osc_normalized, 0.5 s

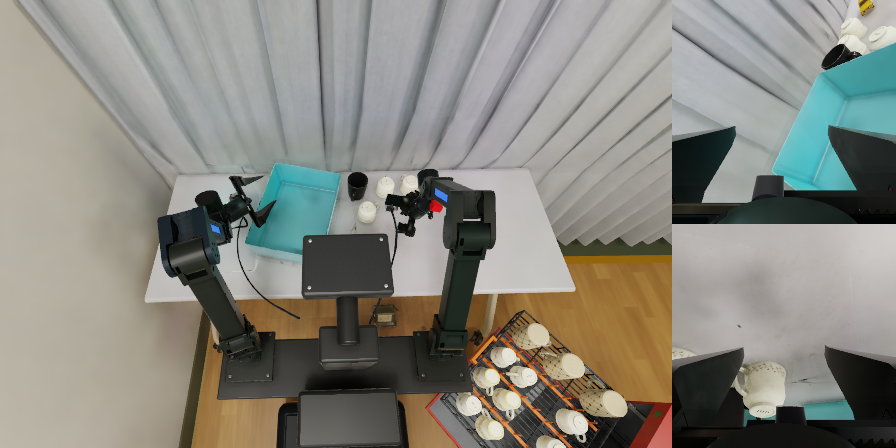R 412 -201 68, 7 33 -94, -95 32 4, 75. L 449 231 205, 69 -71 -16, -53 -34 -78, 84. Camera -84 23 993, 47 0 -88, 0 -100 0

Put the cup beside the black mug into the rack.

[0.243, 0.298, 0.088, 0.110, -0.097, 0.033, -0.79, 0.000, 0.000, 0.000, 0.000, 0.000, 0.000, -1.00]
